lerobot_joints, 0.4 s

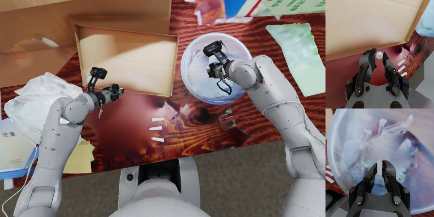R joints -21 -46 18 -72 -15 -5 55, 552 -228 122, 32 32 -89, 52 -85 -11, 13. L joints 73 -59 -74 -93 30 -2 -57, 460 190 100, 44 -52 -73, -26 -85 45, 16. Camera 300 1 850, 10 -1 -99, 0 -100 1
{"right_j1.pos": -20.9, "right_j2.pos": -46.0, "right_j3.pos": 17.6, "right_j4.pos": -71.7, "right_j5.pos": -14.5, "right_j6.pos": -5.2, "right_j7.pos": 55.1, "right_grip.pos": 11, "left_j1.pos": 73.2, "left_j2.pos": -59.1, "left_j3.pos": -73.7, "left_j4.pos": -92.9, "left_j5.pos": 30.1, "left_j6.pos": -1.9, "left_j7.pos": -56.6, "left_grip.pos": 13}

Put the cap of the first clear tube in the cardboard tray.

{"right_j1.pos": -18.7, "right_j2.pos": -58.4, "right_j3.pos": 8.6, "right_j4.pos": -50.8, "right_j5.pos": -31.6, "right_j6.pos": -14.7, "right_j7.pos": 53.3, "right_grip.pos": 0, "left_j1.pos": 60.3, "left_j2.pos": -62.0, "left_j3.pos": -64.6, "left_j4.pos": -75.6, "left_j5.pos": 41.2, "left_j6.pos": -7.8, "left_j7.pos": -55.9, "left_grip.pos": 0}
